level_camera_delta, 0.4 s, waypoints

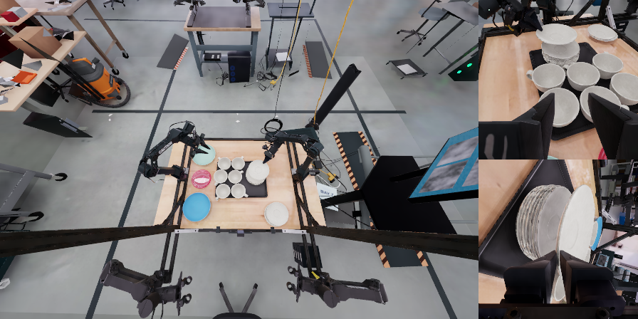R 189 934 394, -54 53 -65, -36 -85 -40, 3. L -218 814 432, 84 47 -28, -30 -2 -95, 32. Camera 1055, 0 91 41, 100 0 0

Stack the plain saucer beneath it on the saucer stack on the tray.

R487530488502500499497 L500500500500500500501
